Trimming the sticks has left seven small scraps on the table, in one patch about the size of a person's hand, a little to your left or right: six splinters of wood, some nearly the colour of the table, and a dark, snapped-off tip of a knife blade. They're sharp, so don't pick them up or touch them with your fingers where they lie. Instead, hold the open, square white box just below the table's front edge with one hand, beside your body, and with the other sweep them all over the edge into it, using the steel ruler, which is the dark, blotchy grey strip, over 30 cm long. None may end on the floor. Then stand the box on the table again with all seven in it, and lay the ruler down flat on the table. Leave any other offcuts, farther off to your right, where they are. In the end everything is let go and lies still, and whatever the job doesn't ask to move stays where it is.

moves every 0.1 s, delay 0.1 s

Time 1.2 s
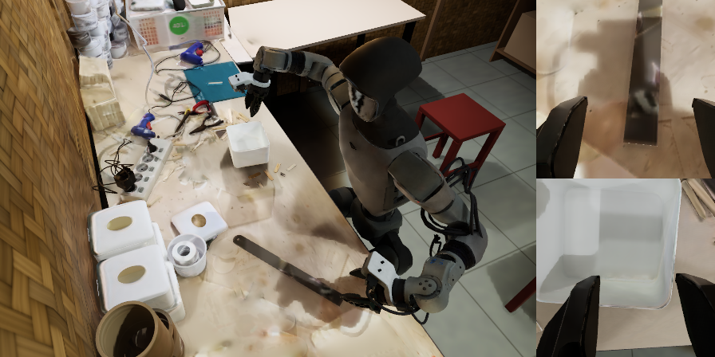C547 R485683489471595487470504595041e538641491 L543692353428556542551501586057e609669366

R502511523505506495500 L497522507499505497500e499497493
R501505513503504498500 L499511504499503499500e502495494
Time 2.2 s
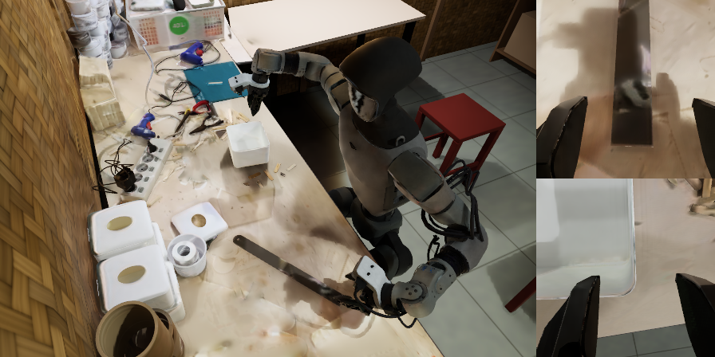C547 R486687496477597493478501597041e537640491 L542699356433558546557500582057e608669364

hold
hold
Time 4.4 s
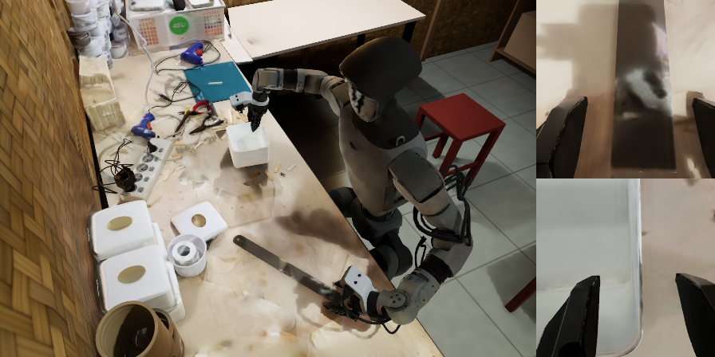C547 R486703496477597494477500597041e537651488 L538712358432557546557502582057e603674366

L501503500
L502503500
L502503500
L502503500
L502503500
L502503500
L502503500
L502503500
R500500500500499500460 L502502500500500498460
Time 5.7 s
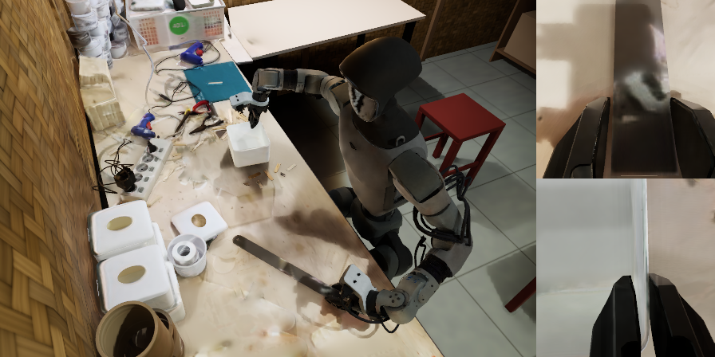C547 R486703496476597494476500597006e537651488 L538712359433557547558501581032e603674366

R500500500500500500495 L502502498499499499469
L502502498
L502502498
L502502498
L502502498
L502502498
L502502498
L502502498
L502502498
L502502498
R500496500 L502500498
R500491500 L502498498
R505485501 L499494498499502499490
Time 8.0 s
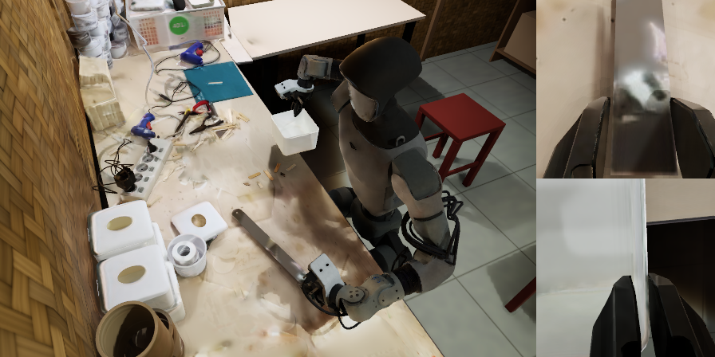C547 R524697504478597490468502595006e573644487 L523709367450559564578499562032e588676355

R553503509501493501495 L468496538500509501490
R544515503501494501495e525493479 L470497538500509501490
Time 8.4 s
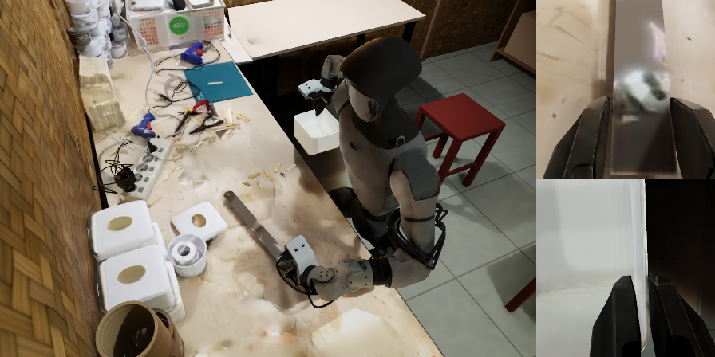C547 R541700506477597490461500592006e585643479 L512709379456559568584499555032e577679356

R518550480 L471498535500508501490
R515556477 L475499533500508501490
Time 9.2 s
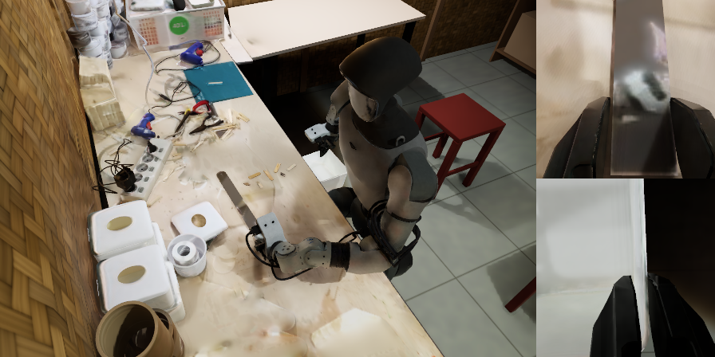C547 R545733491476596490460500592006e585658470 L498712397465560572589499545032e560680362

R484505488 L496501504
R488501491 L498501502
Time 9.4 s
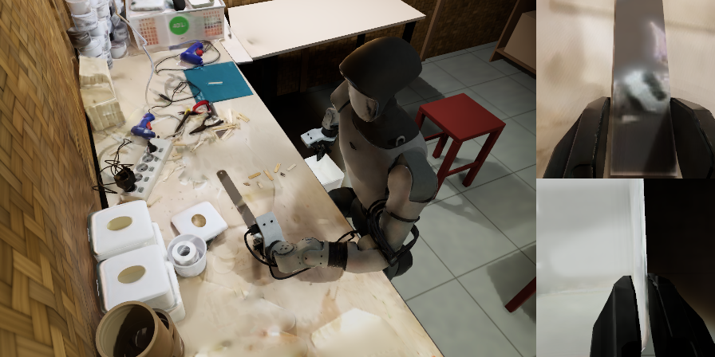C547 R542735489476597490460500592006e583660469 L497712398465560572590500544032e559680363

R492500493 L499502502
R498500496
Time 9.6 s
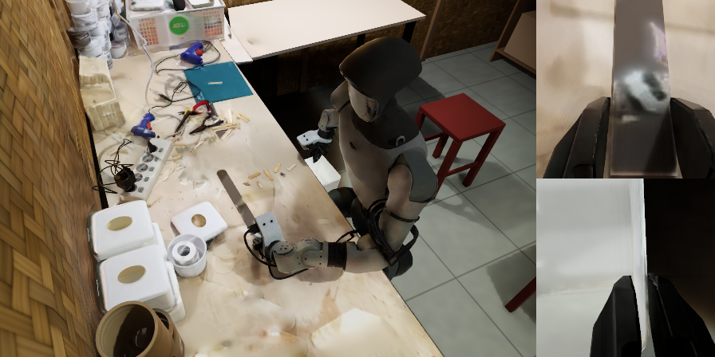C547 R539735487476597490460500592006e582661469 L497712398465559573590501543032e559680363

R500499498
R502499499
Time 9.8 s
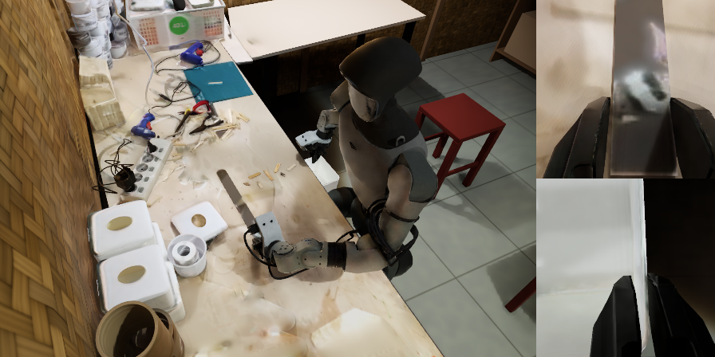C547 R538735487477597490460500592006e582662469 L497712398465559573590501543032e559680363

R502499499
R502500499
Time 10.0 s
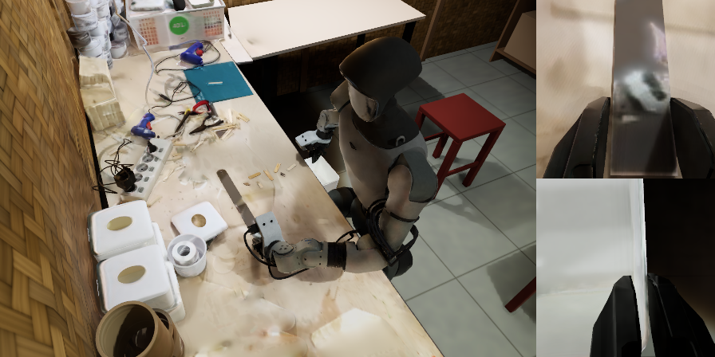C547 R538735487477597490460500592006e582662470 L497712398465559573590501543032e559680363

R502500499
R502500499
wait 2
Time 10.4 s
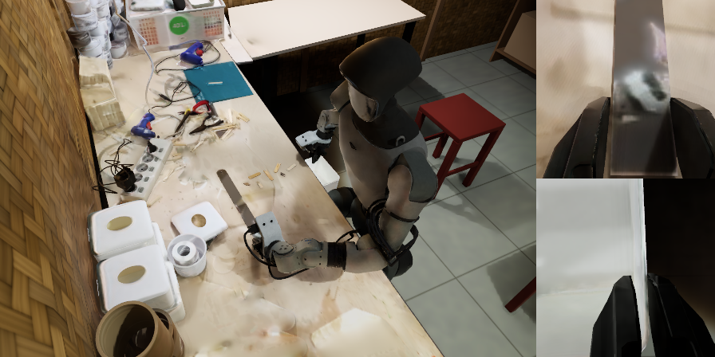C547 R538735487477597490460500592006e582662470 L497712398465559573590501543032e559680363

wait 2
L502500501498500499490
L503500502
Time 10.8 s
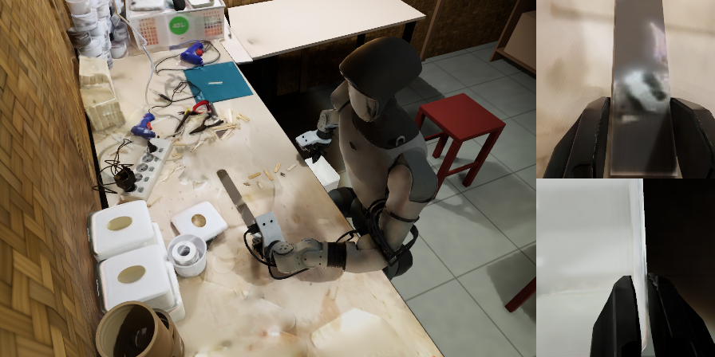C547 R539735486477597490460500592006e582661470 L497712398465559573590501543032e559680363

L510501504497501498490
L516502506497502498490
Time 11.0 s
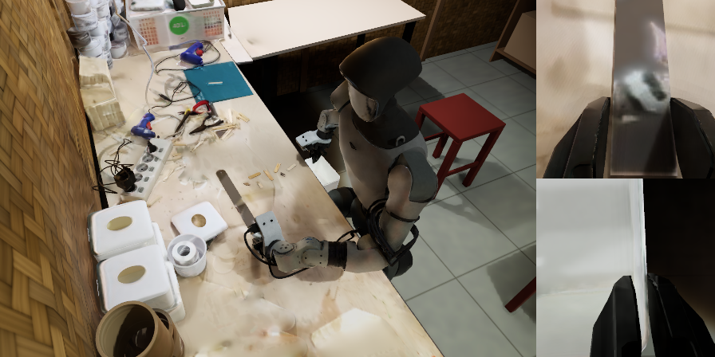C547 R539735486477597490460500592006e582661470 L497712399464560572590501544032e560680363

L525502510497503498490
L532502512497504497490
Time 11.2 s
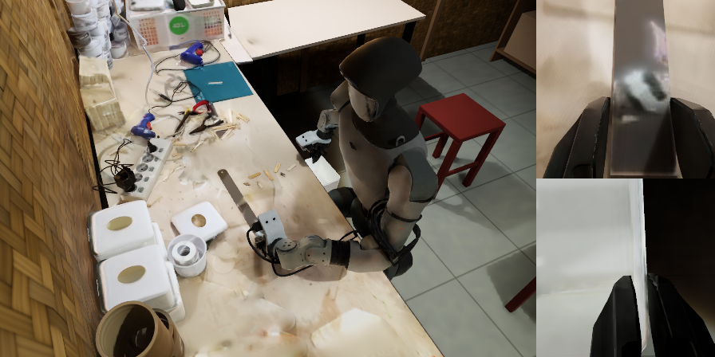C547 R539735486477597490460500592006e582661470 L499712400464561571590502544032e562681363

L538502514497506497490
L541502515497507497490
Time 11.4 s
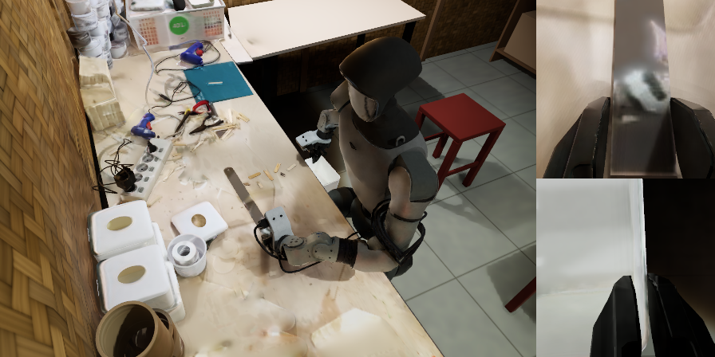C547 R539735486477597490460500592006e582661470 L504712402465562570590502543032e566682364

L542502516497508497490
L543502517497509497490
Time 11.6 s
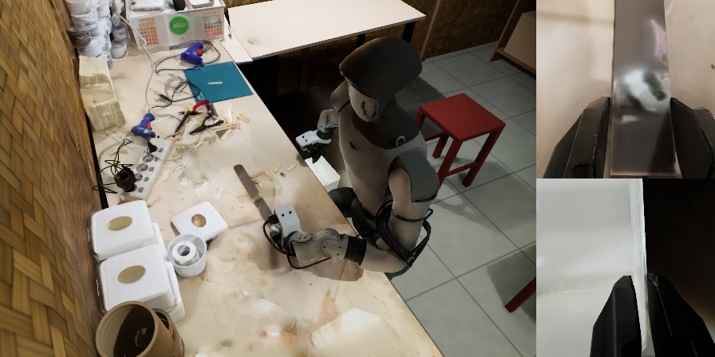C547 R539735486477597490460500592006e582661470 L510712404467563570591503541032e571683364

L542501517497510497490
L541501517497511497490
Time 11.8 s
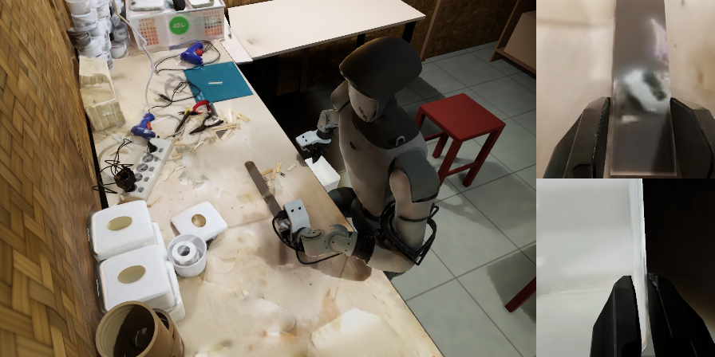C547 R539735486477597490460500592006e582661470 L516712407470564571593503537032e575683364

L539502517497511497490
L537502516498510498490
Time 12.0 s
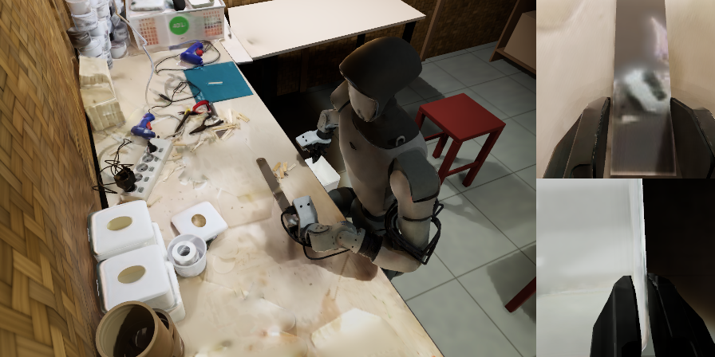C547 R539735486477597490460500592006e582661470 L523712410474565571595503532032e578683364

L535502516498509497490
L533502515498509497490
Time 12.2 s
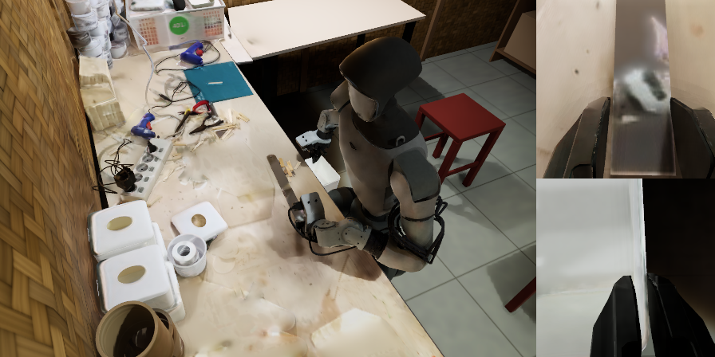C547 R539735486477597490460500592006e582661470 L528712412477566571596503528032e581683364

L532502514498509497490
L532502514498509497490
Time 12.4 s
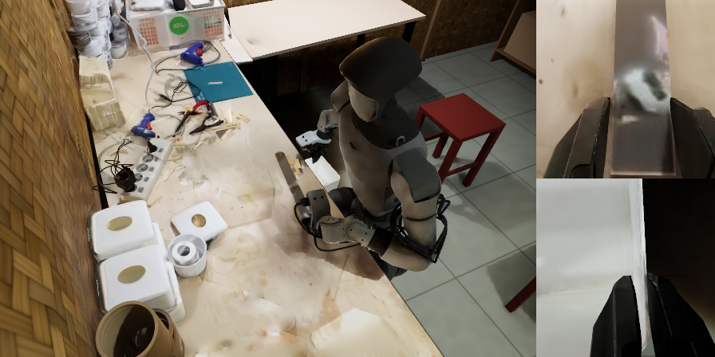C547 R539735486477597490460500592006e582661470 L532712415480567571597503524032e584682364

L530502513498508497490
L527502511498507497490
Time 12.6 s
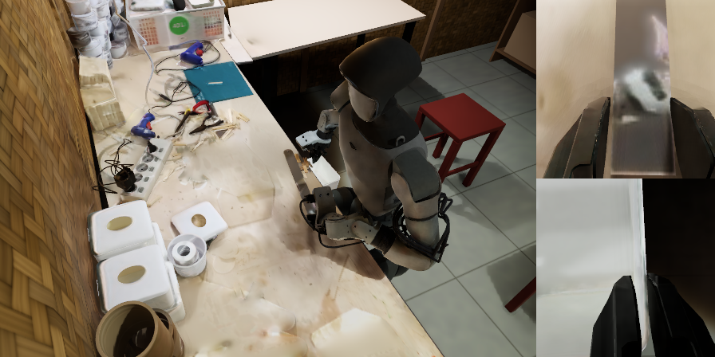C547 R539735486477597490460500592006e582661470 L537712418484568571598503519032e586682364

L522502508499506498490
L518502506499504498490
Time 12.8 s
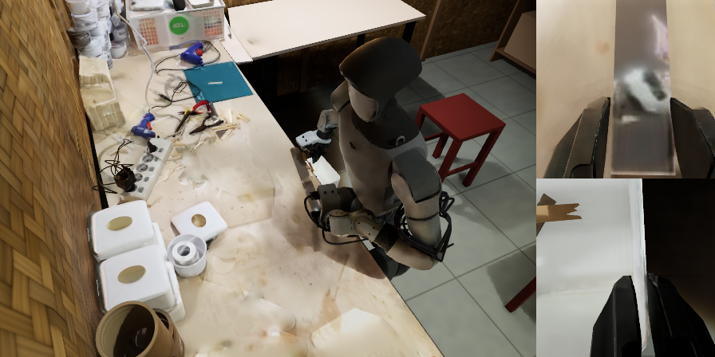C547 R539735486477597490460500592006e582661470 L540712419485568571598504517032e587682365

L514502504499503497490
L511503502499503497490
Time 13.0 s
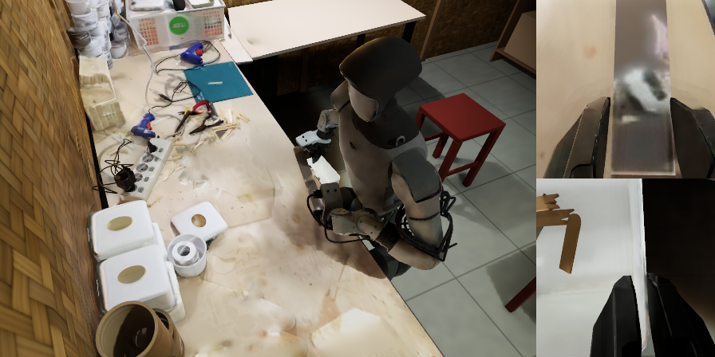C547 R539735486477597490460500592006e582661470 L541712420485569571599504516032e588681365

L508503501500503497490
L508502501500503497490
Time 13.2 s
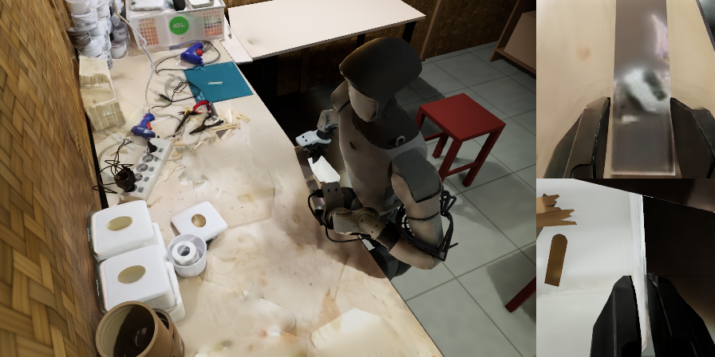C547 R539735486477597490460500592006e582661470 L542712420485569571599504516032e588681365

L508502501500502497490
L508502501500502497490
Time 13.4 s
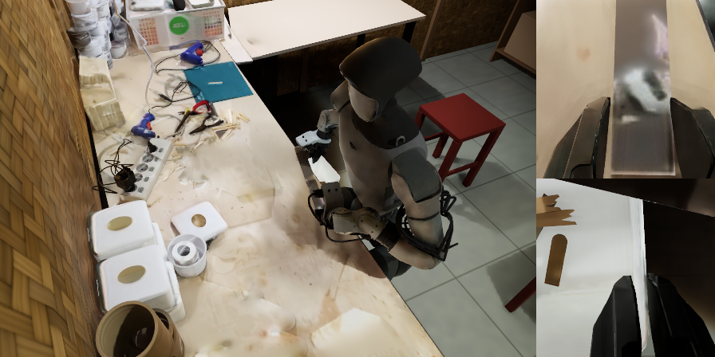C547 R539735486477597490460500592006e582661470 L542712420485569571599504516032e588681365

L508502501500502497490
L508503501500502497490
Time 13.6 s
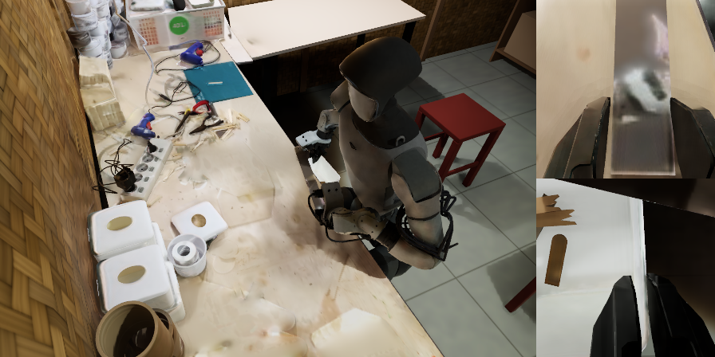C547 R539735486477597490460500592006e582661469 L542712420485569571599504516032e588681365

L508503501500502497490
L508502501500502497490
L508502501500502497490
L508502501500502497490
L508503501500502497490
R503500502 L505502498500502497490
R506500504 L502500495500501497490
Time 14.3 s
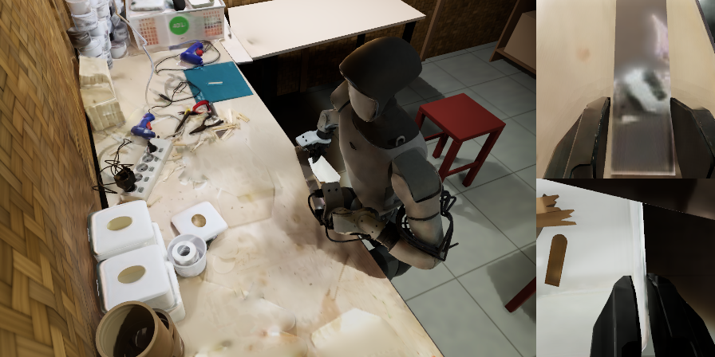C547 R539735487477597490460500592006e582661470 L542712420486569571599504516032e588681365

R513500509 L496498488500500497490
R518499513 L489496482500498498490
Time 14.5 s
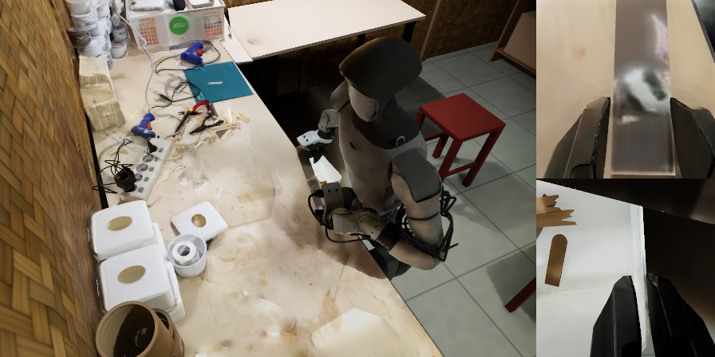C547 R540735487478597490459500591006e583661470 L542712419488569572599502515032e588681364

R520494517 L483494476500495499490
R519488520 L479492474500494501490
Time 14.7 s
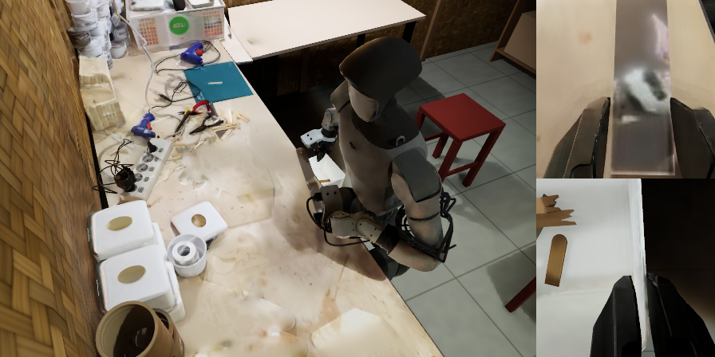C547 R544735490478597490460500592006e584659470 L541712416489569571599500516032e587681363

R512474523 L482492474501493501490
R506463525 L486491475502493502490
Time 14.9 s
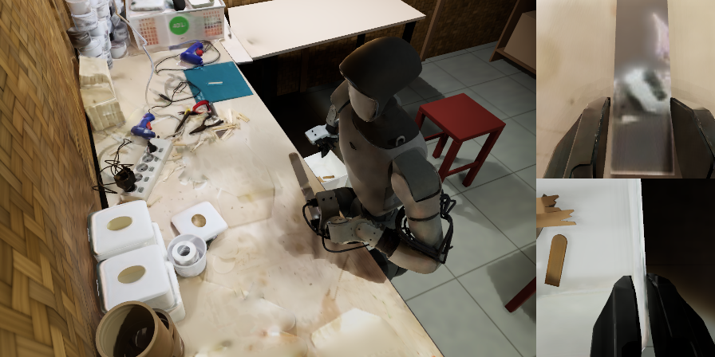C547 R548733493478597490460500592006e585657471 L538712411485571569598499521032e587680361

R497449526 L492492477502493502490
R490441526 L494492478502493503490
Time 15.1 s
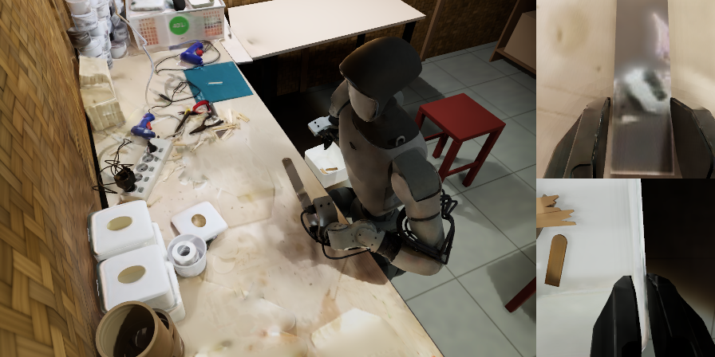C547 R549726498479597490460500591006e586653472 L536712406482571568596499527032e588680360

R487437525 L495492480502493503490
R486437525 L495492482501494504490
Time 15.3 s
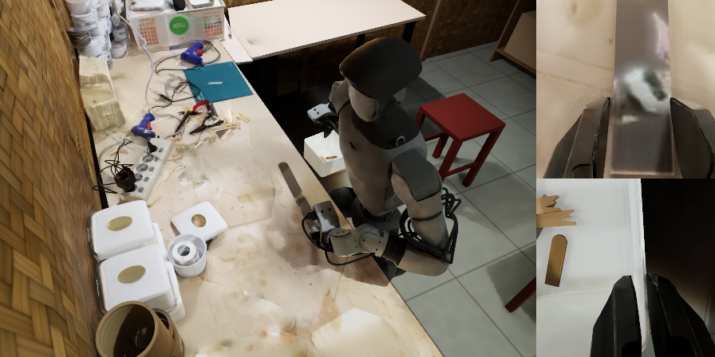C547 R548716502479597490459500591006e586648475 L536712401479571567595498531032e590678359

R479446520 L495493487501496504490
R472455516 L495495491501497504490
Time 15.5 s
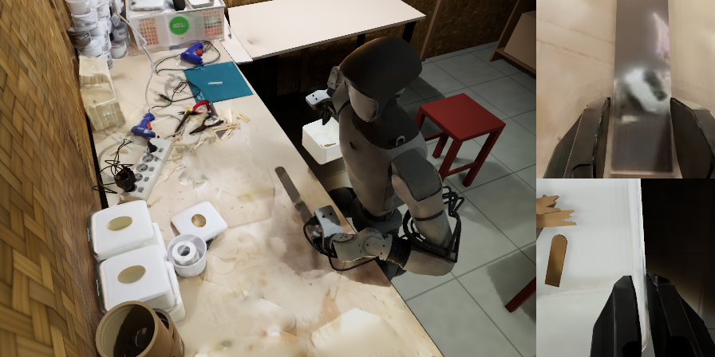C547 R546705506479597490459500591006e586643478 L536712398477571566593498535032e592677359

R458470506 L495497496501499503490
R450481500 L496499499
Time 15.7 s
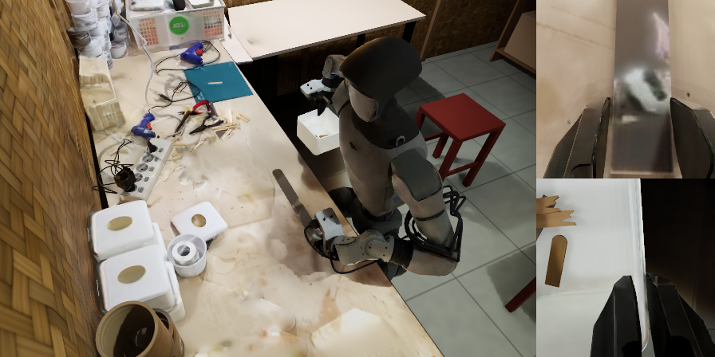C547 R540698508478597490458500591006e583640481 L536712396475571565593499537032e593677358

R440491494 L497500501
R439497492500503501495e457502523 L497501501
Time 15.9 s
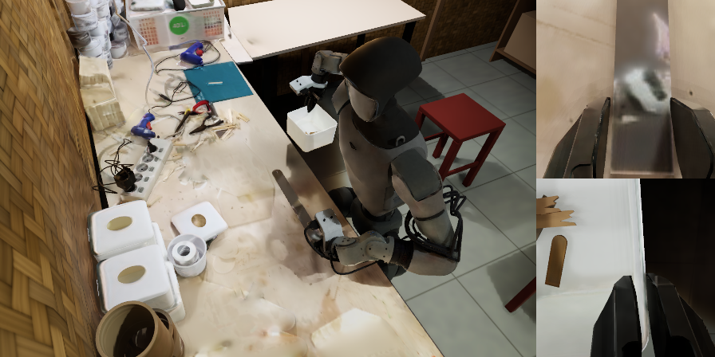C547 R530696507478597489457500591006e577640485 L536712396474571566593499537032e593677358

R438501491500503500495e451503520 L498501500
R440503490499504499495 L498501501
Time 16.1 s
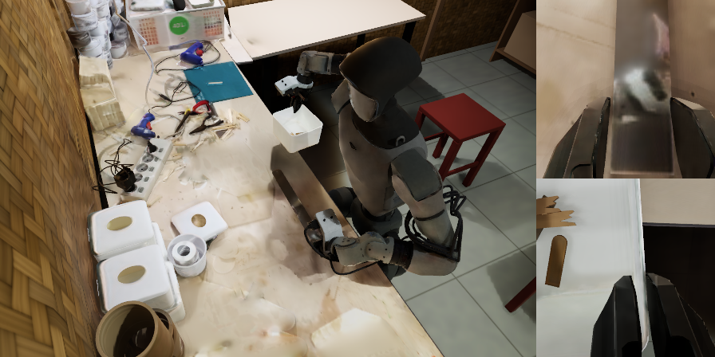C547 R518695505477597490457500590006e569640490 L535712396474570566593500536032e593677358

R447505492499505500495
R456507495500504499495
